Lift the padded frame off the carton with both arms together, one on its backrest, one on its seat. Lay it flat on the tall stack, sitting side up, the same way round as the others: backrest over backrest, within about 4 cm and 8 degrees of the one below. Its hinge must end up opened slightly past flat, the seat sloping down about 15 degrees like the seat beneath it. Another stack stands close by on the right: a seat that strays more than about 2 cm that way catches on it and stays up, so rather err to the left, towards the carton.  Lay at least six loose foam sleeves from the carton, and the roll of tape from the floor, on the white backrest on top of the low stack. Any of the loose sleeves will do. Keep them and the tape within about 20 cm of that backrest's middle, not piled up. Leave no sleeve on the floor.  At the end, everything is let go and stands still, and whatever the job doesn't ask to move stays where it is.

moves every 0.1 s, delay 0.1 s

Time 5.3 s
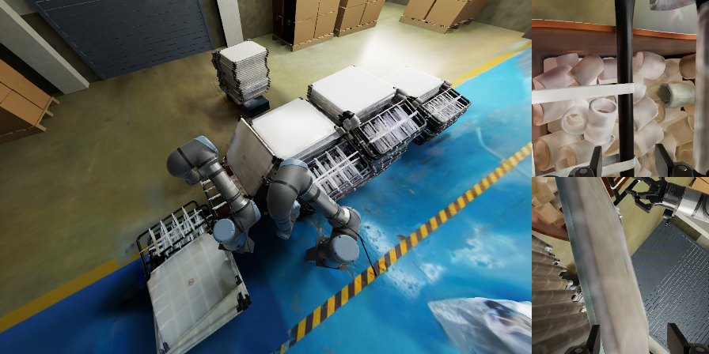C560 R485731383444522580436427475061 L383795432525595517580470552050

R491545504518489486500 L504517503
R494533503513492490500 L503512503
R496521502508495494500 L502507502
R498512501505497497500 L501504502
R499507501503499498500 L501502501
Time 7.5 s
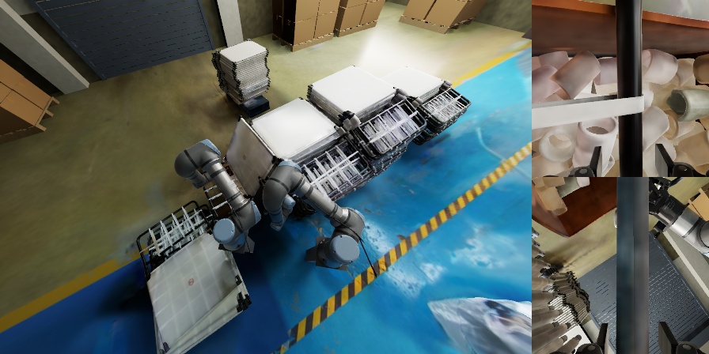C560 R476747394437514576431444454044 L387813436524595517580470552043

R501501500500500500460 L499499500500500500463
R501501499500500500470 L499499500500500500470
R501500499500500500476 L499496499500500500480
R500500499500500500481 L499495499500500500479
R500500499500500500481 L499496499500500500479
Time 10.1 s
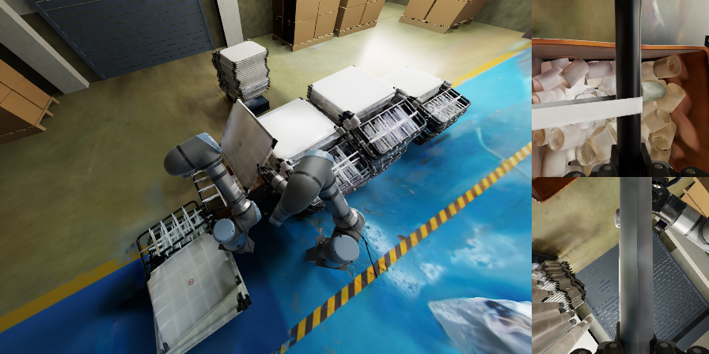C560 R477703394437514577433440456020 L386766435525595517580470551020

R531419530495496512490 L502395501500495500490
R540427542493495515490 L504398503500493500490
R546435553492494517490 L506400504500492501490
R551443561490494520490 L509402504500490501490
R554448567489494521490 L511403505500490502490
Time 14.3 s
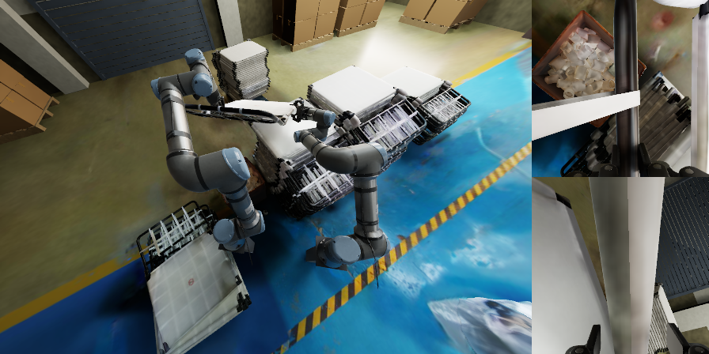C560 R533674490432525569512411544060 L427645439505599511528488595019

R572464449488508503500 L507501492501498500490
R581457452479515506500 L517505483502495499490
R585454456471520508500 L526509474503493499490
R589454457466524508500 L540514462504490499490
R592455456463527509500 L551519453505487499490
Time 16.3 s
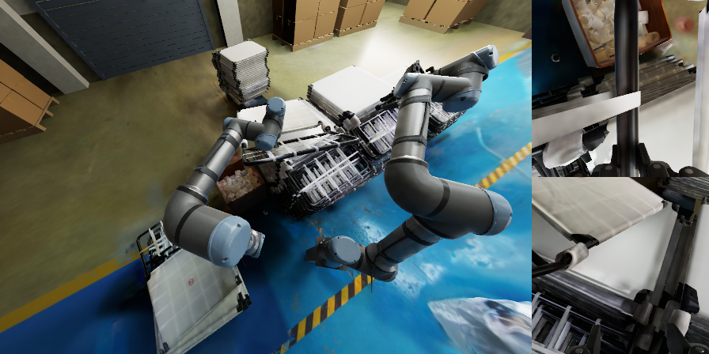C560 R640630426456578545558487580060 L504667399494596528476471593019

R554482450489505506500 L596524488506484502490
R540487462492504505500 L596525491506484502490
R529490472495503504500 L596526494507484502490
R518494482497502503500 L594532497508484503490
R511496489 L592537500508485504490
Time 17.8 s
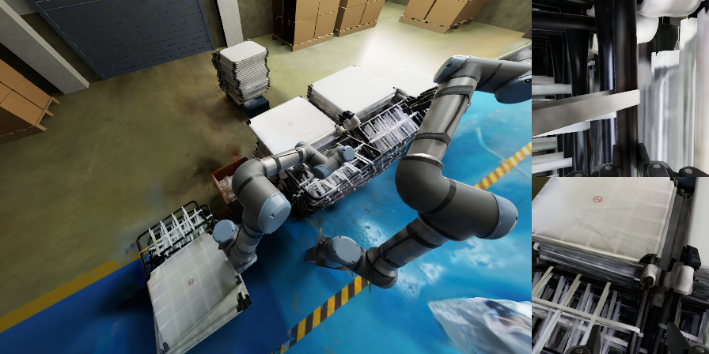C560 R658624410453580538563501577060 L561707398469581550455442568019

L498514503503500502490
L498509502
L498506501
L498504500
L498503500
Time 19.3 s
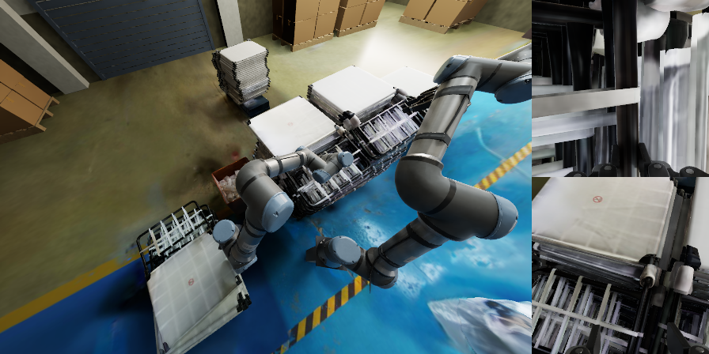C560 R658624410453580538563501577060 L561712399468579552457439566019

hold
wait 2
L500499500500500500525
L500498500500500500525
L500498500500500500525
L501498500500500500525
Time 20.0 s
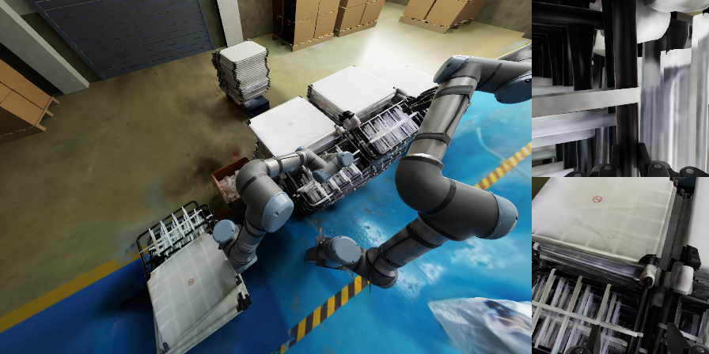C560 R658624410453580538563501577060 L561712399467579552457439566022

L504491494500500500519
L507483489
L513469480
L518456472
L516451471
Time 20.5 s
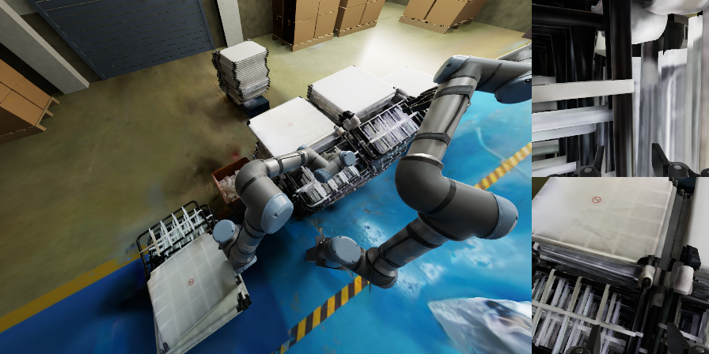C560 R658624410453580538563501577060 L563708397467579552457439566044

L512450472499500500500
L487453484494502500500
L463456495490503500500
L435462507485506499500
L413467516481508498500
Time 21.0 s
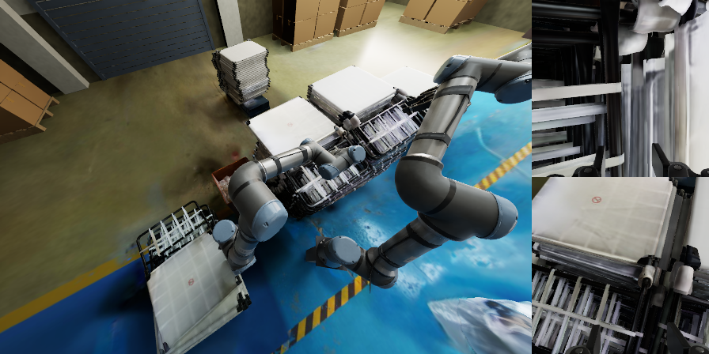C560 R658624410453580538563501577060 L562694391468581549457442569044

L398475517479510497500
L390480516479512495500
L385487512481514493500
L383492509482516491500
L383502508485519490500
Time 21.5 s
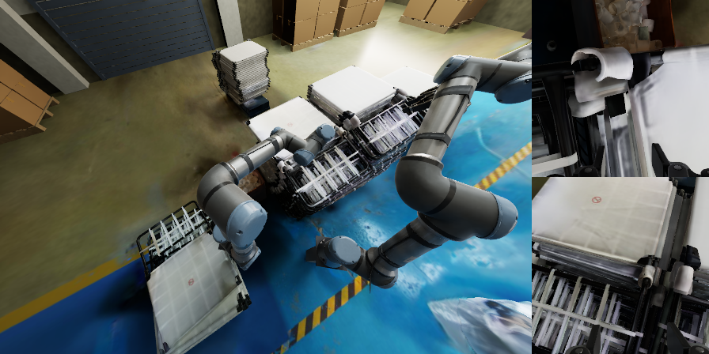C560 R658624410453580538563501577060 L533686395476591534464459584044

L384511507487522490500
L387525511489524493506
L390536515490525496506
L395548520491525500507
L399557524491524503507
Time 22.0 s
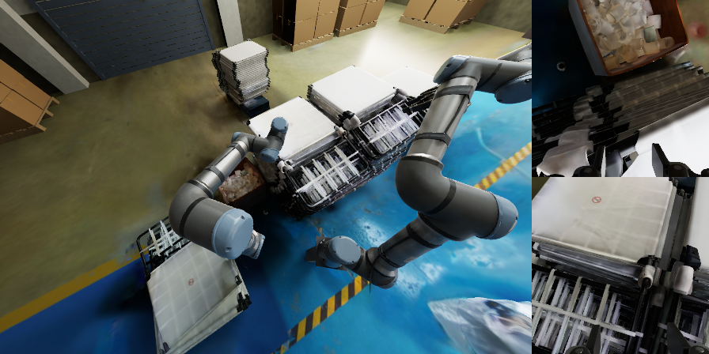C560 R658624410453580538563501577060 L498690398490597524481475595047

L404565526490523505500
L408571528489522508500
L411577528487521509500
L413580528487521510500
L414583527486521509506
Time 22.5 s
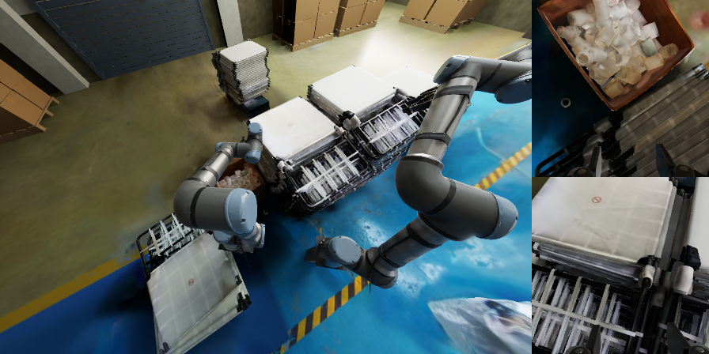C560 R658624410453580538563501577060 L469710407490598516505485599051

L415584527486522509506
L416585527486524507507
L417585528487525506507
L418586529488526505500
L419585530489527504500
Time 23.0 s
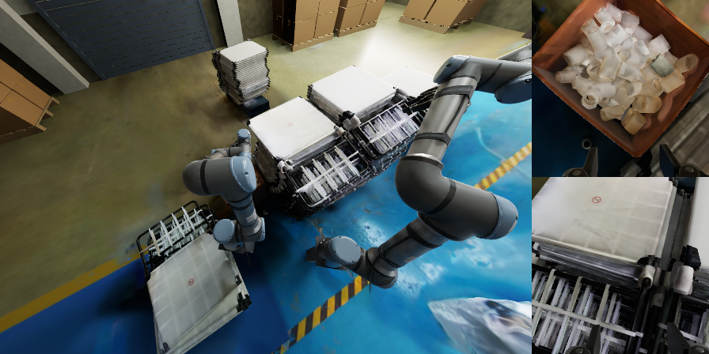C560 R658624410453580538563501577060 L444735415484599505529500596058

L421586531490528503500
L422587532491529502500
L424589532492530501505
L425591532493530500505
L427593528494530500505
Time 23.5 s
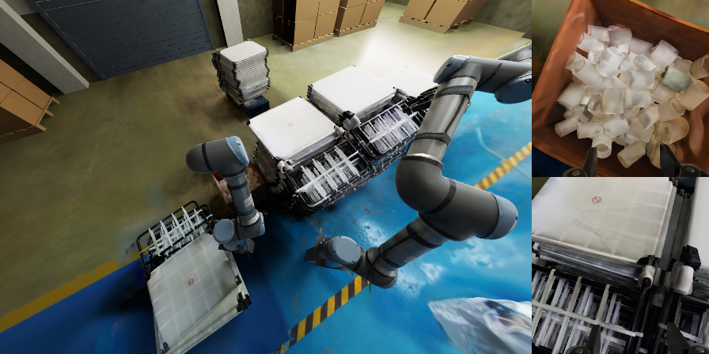C560 R658624410453580538563501577060 L421760425482598500556511582058

L428595525495530500505
L430597519496530500500
L432600514496529500500
L441598508496526500500
L449595503497522500500
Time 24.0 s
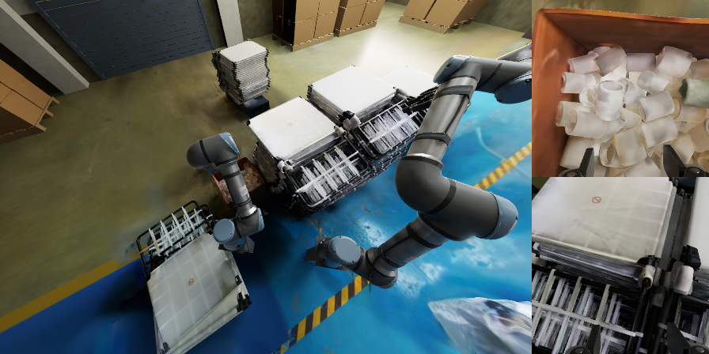C560 R658624410453580538563501577060 L399789432482598500578514560063

L463587500498515500500
L475579499499510500500
L484563498499505500500
L491550498
L495533498
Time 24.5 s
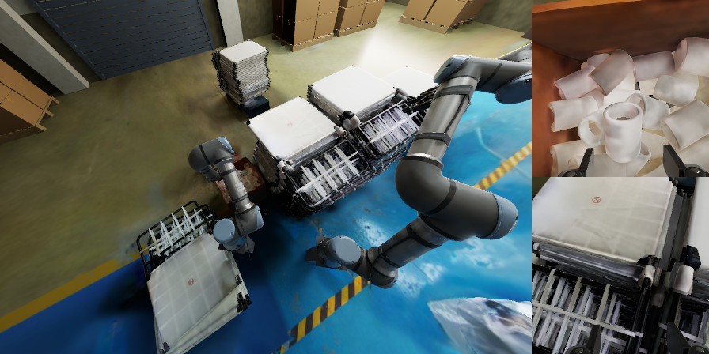C560 R658624410453580538563501577060 L388814432482598501587515547063

L497520499
L498511499
L499506499
L499503499
hold
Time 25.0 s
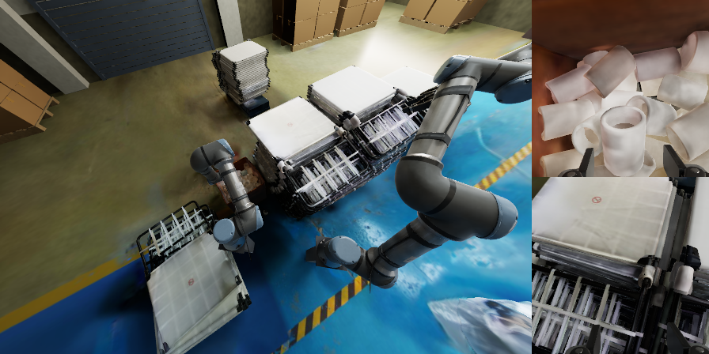C560 R658624410453580538563501577060 L387820432482598500587515547063

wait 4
L499502500
L498504500
L497506501
L496508501
L497509501
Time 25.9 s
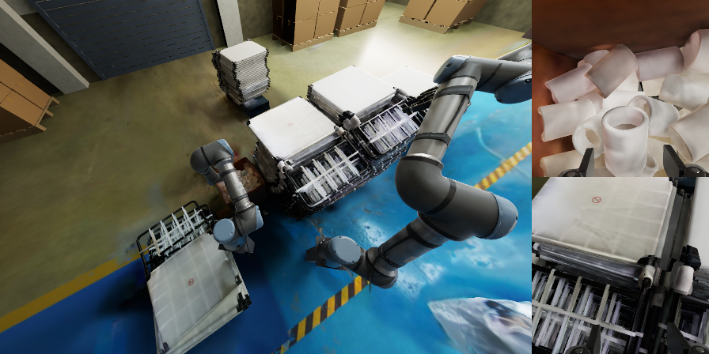C560 R658624410453580538563501577060 L387821432482598500587516547063

L497510501
L498510501
L498510501
L498510501
L498510501
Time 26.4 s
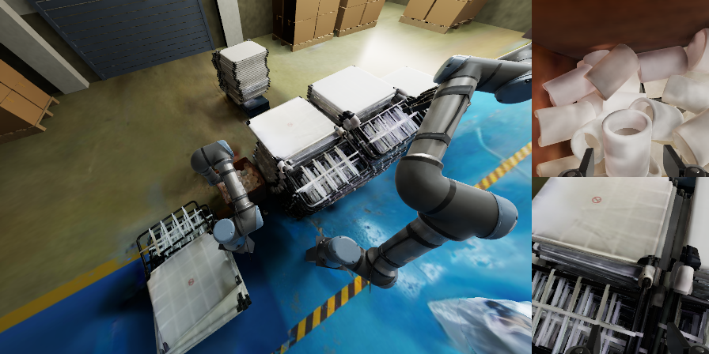C560 R658624410453580538563501577060 L386824432482598500587516547063

L498510501
L498510501
L498510501
L498509501
L499509501
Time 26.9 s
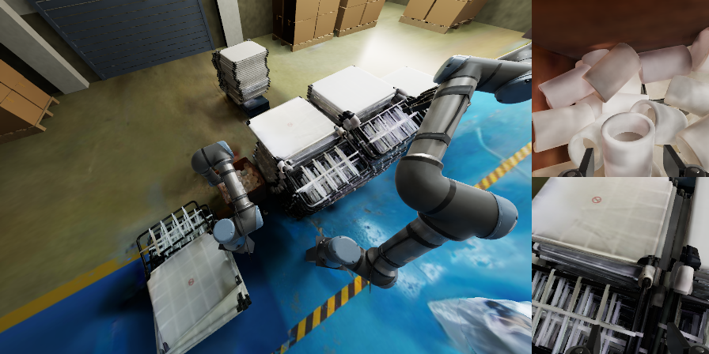C560 R658624410453580538563501577060 L385827432482598500587516547063

L499508501
L499507501
L499507501
L499505501
L499504501
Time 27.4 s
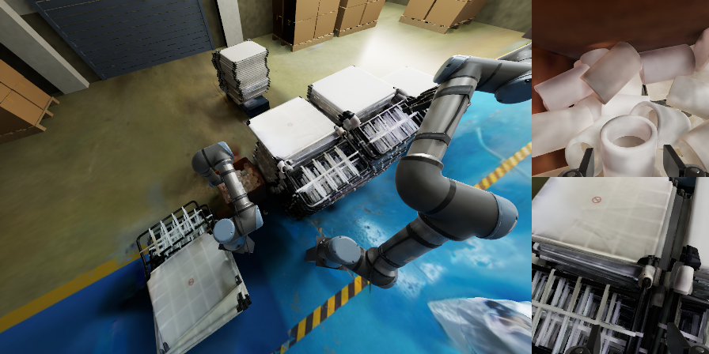C560 R658624410453580538563501577060 L385830432482598500587516547063

L500501501500500500487
L500499501500500500487
L501498500500500500482
L501497500500500500482
L501496500500500500470
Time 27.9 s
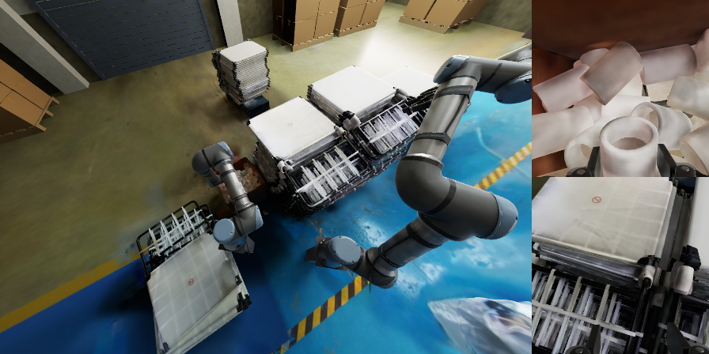C560 R658624410453580538563501577060 L385830432482598500587516547051

L501495500500500500473
L501495500500500500476
L501496500500500500477
L501497501500500500480
L501498501500500500480
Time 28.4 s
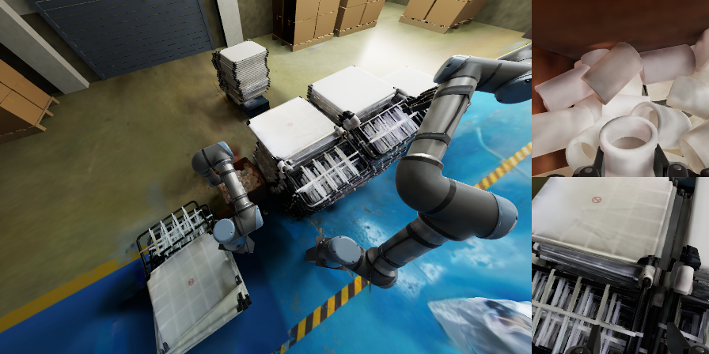C560 R658624410453580538563501577060 L385829432482598500587516547044

L501499501500500500480
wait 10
L500490500
L501481500
L503465500
L505452499
L501442486499500499490
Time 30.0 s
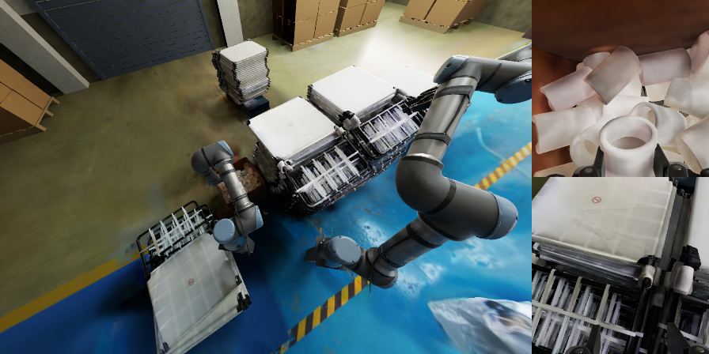C560 R658624410453580538563501577060 L385825433482598501587516547044

L496436473498500498490
L490435449496501497490
L484434429494501495490
L485438412493501494490
L487441401492501493490
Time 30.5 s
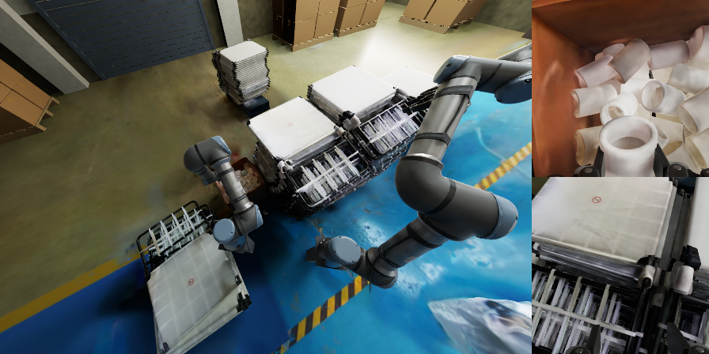C560 R658624410453580538563501577060 L384806423484599498588515546044

L490447393492500492490
L492452388492500492490
L490459385493499492490
L487465383493499492490
L482472382493498492490
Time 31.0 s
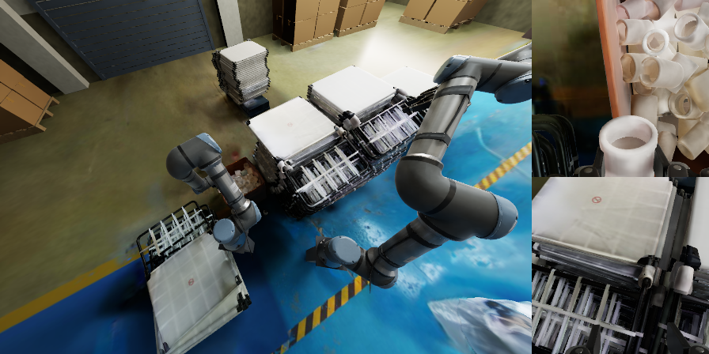C560 R658624410453580538563501577060 L380790392492599490589512544044

L478478382493497492490
L474484382493496493490
L472489381493496493490
L470493381493495493490
L469496381493495493490
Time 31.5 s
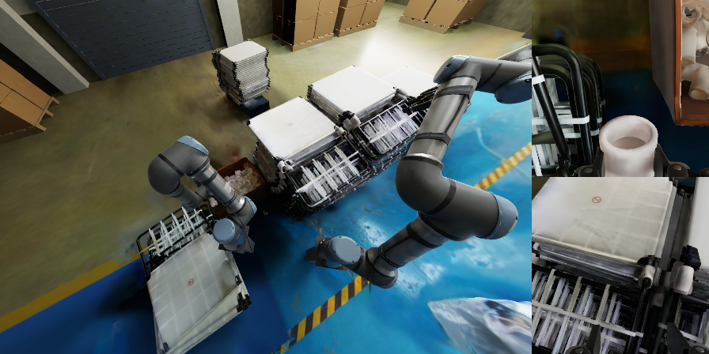C560 R658624410453580538563501577060 L373783356500599483588508547044

L470499381493494493490
L472501381493494493490
L474502380493494493490
L476502380494493493490
L478502380495494492490
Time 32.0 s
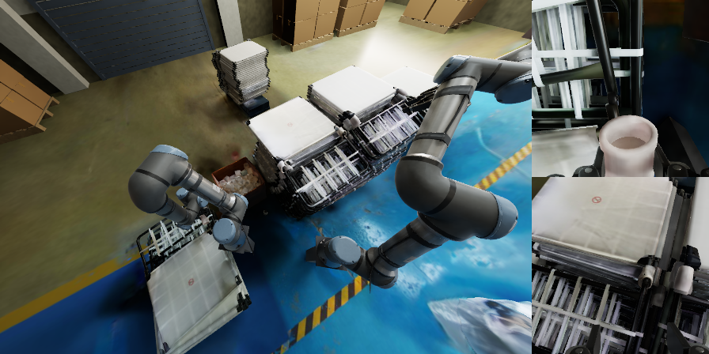C560 R658624410453580538563501577060 L363782321508597476586506551044

L480503379495494492490
L480503379496494493490
L480503379497494493490
L479503379498495494490
L478502379498496495490
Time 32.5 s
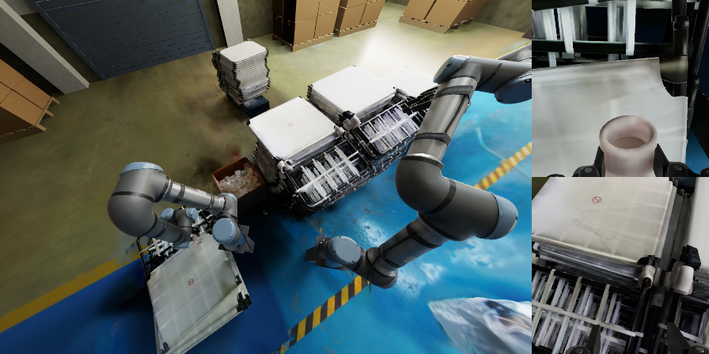C560 R658624410453580538563501577060 L357783285516595473583502556044

L478502379498496496490
L477502379498497497490
L480502379498497498490
L483502378497498498490
L490502378497498498490
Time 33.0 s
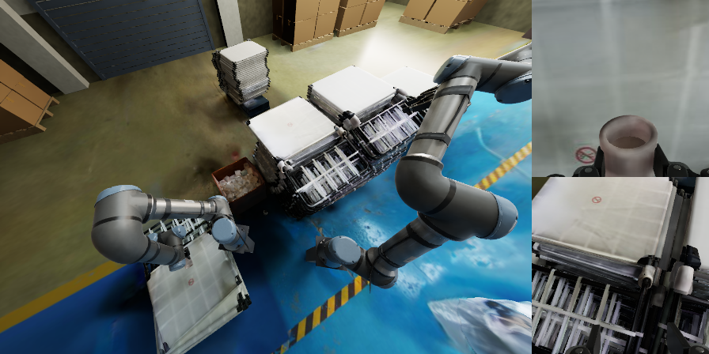C560 R658624410453580538563501577060 L350783249521594472580500559044

L496503378497498498490
L503505387497498498490
L508507396498498498490
L511512415498498498490
L512516431
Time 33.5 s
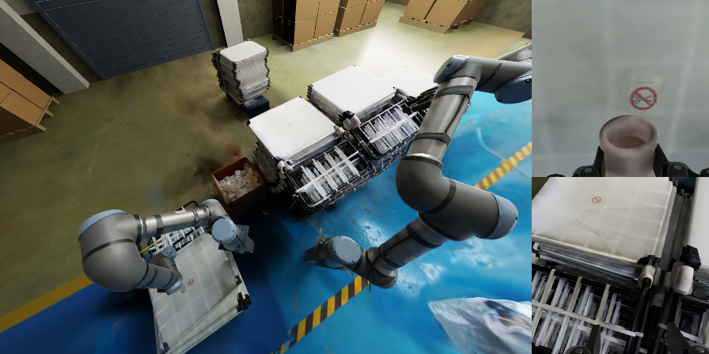C560 R658624410453580538563501577060 L348784214523592469579500561044

L510527454
L507538472
L505539485
L503537493
L502527497
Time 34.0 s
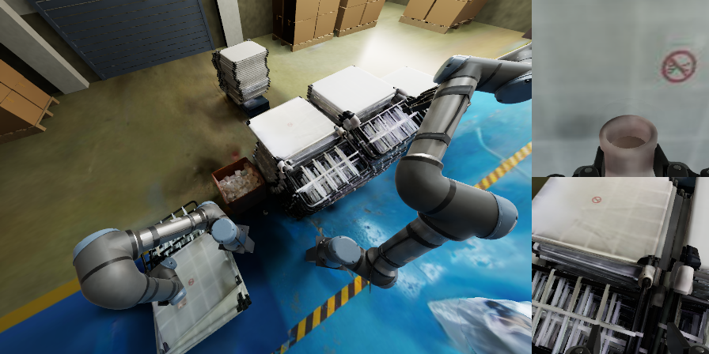C560 R658624410453580538563501577060 L351792200524592469579500562044

L502518499
L502510499
L502506500
L502503500
L501502500
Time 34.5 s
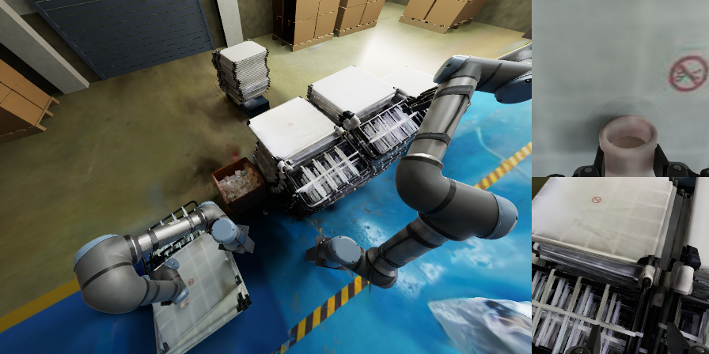C560 R658624410453580538563501577060 L351797200524592469579500562044

L501502500
L501502500
L501501500
L501501500
L502501500
L502501500
L502501500
L502501500
L502501500
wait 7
L499500500500500500518
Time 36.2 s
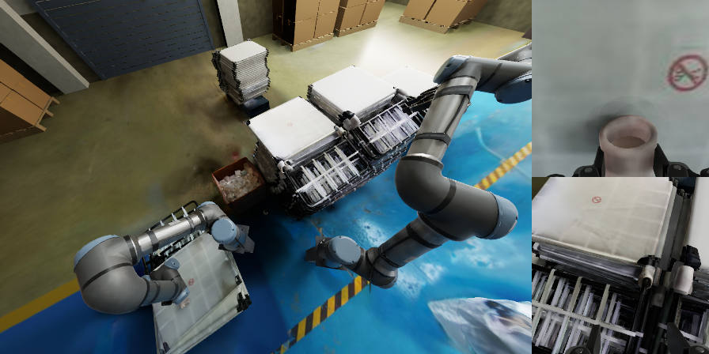C560 R658624410453580538563501577060 L352798200525592469579500562044

L499500500500500500518
L499499500500500500518
L499499500500500500518
L496490503500500500513
L494481506
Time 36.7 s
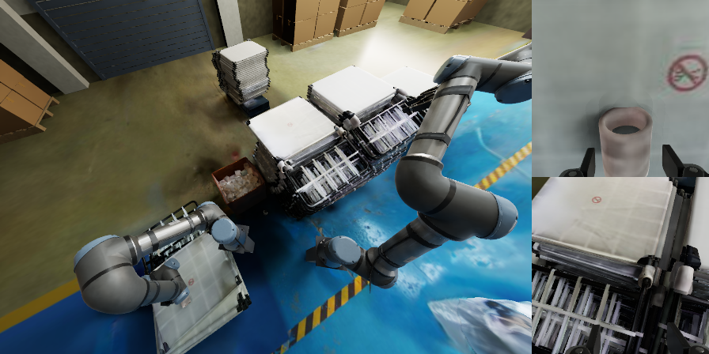C560 R658624410453580538563501577060 L352798200525592469579500562062

L490470511
L489463516
L487468535500499500500
L486474553
L488485577500497499500
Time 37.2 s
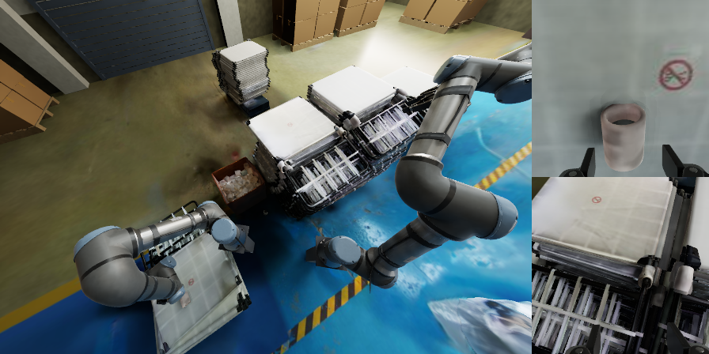C560 R658624410453580538563501577060 L349790204525592469578500562061

L491493595500496499500
L499500608500495498500
L506504615499495498500
L516507618498494498500
L523508619497494498500
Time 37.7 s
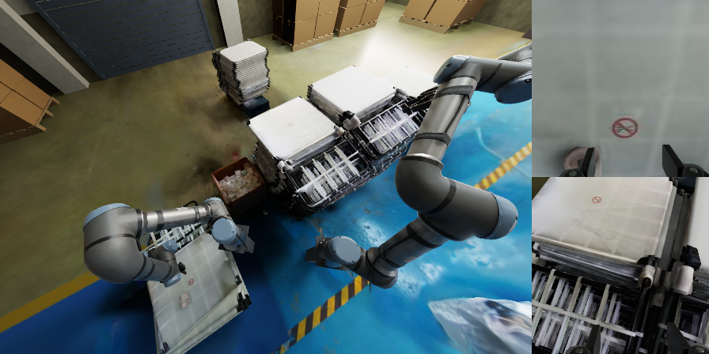C560 R658624410453580538563501577060 L347788232527591470576498565061

L529508618496495498500
L532508618496495499500
L533508617496496500505
L533508617496497501505
L534509617497498502506
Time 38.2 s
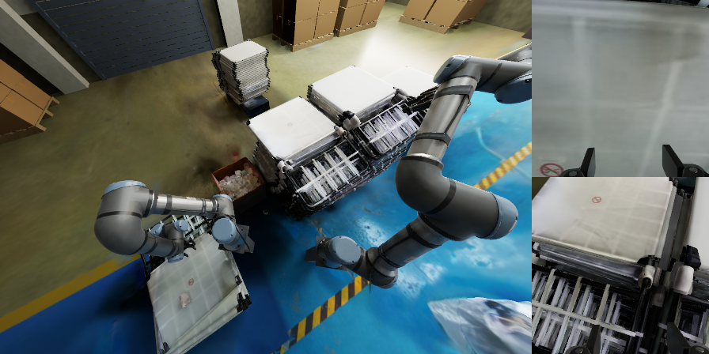C560 R658624410453580538563501577060 L354791268531590469572500569061

L534509618497499502506
L535509618498499503500
L535510618499499503500
L536510617500500503500
L538510617501500504500
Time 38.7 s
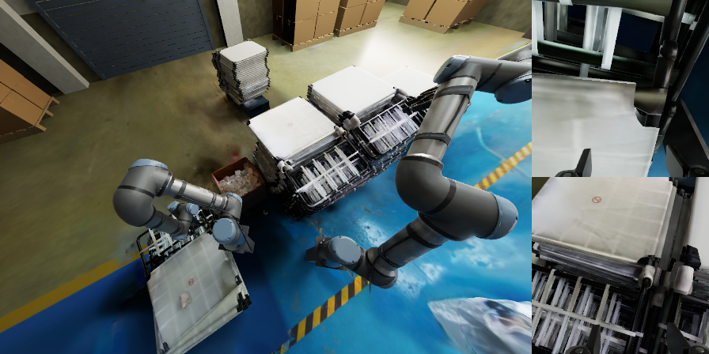C560 R658624410453580538563501577060 L363794304529590467571503570067

L540510616501500504506
L542510616501500504506
L544511615501500504507
L545512615501500505507
L546513615500499506500
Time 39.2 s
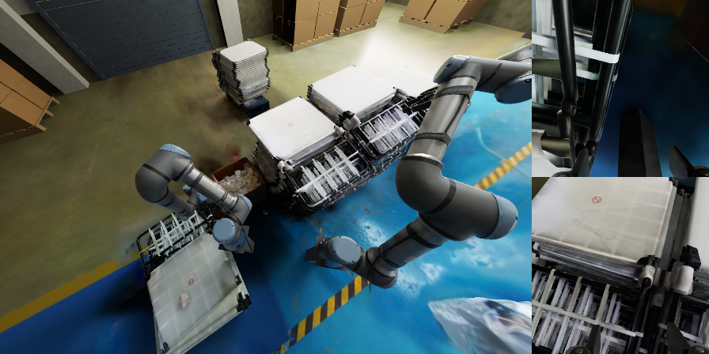C560 R658624410453580538563501577060 L374797339525591467571506570073

L546514615500498506500
L545515615499497507500
L545516615499497508500
L543517616499496510505
L543517616500496511505
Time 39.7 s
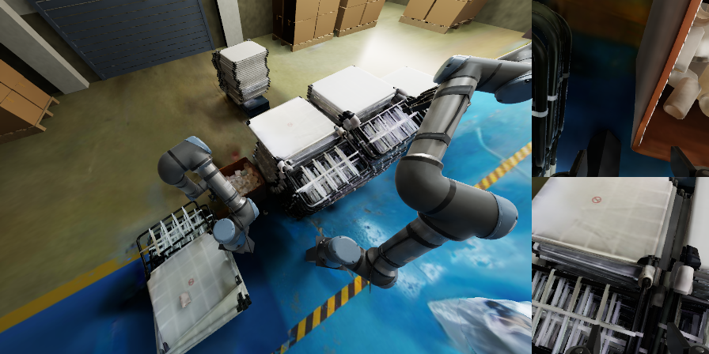C560 R658624410453580538563501577060 L386801373519592467569511572074

L544518616501496512506
L545519615501495512506
L550520612502495512500
L555521608502495511500
L558522597503495510500
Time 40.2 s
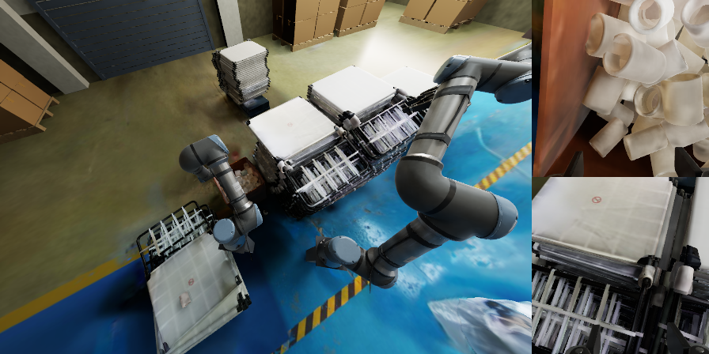C560 R658624410453580538563501577060 L398807407509594468563519575080

L559523587503495509500
L551526568503496507500
L543530551502497506500
L530538531501498504500
L519546515
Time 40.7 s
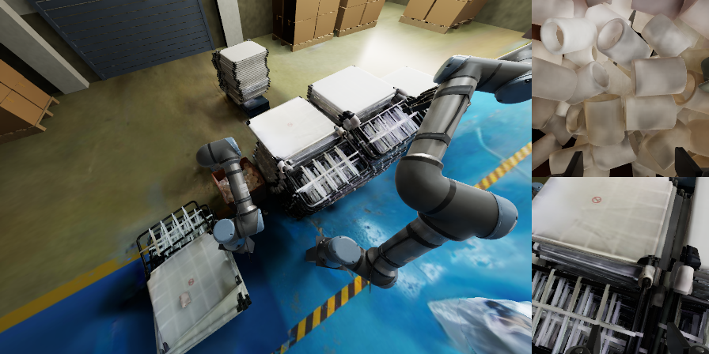C560 R658624410453580538563501577060 L413815432502596471558523578080

L511544505
L505540500
L503528499
L502518499
L501510500
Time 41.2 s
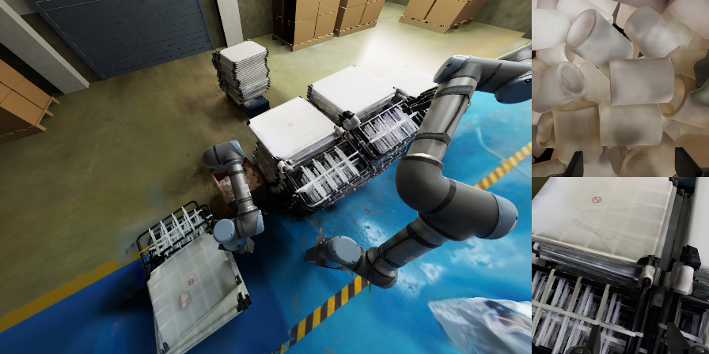C560 R658624410453580538563501577060 L416827434501596471557524579080

L501505501
L500502501
hold
hold
hold
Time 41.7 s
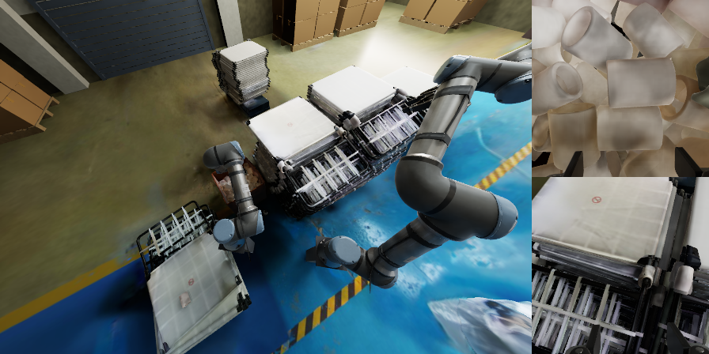C560 R658624410453580538563501577060 L417829434501596471557524579080

hold
L501502501
L501504500
L501507499
L500508498
L500509498
L500509498
L500510497
L500510497
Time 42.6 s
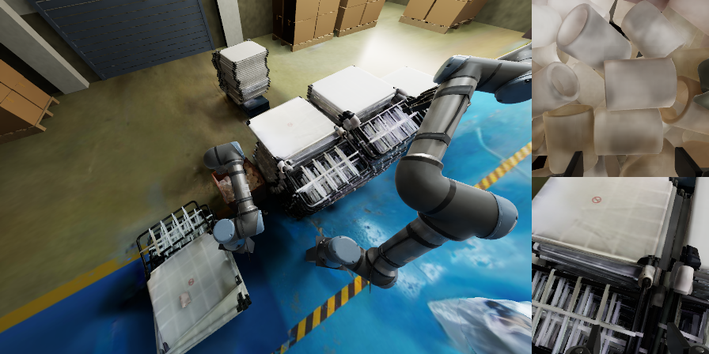C560 R658624410453580538563501577060 L417831433501596471557524579080

L500510497
L500510497
L499510497
L499510497
L499509497
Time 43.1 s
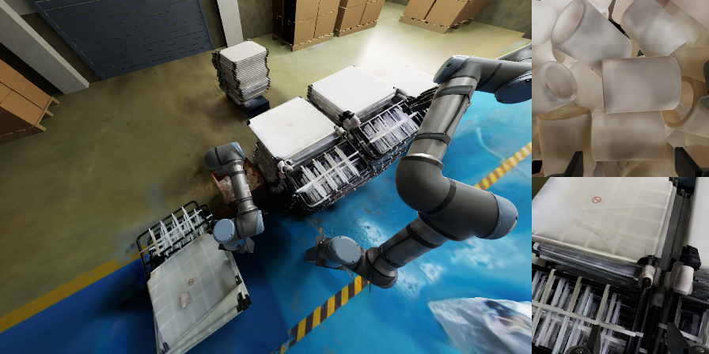C560 R658624410453580538563501577060 L417834432501596471557524579080

L499509497
L499508497
L499508497
L499507498
L499507498
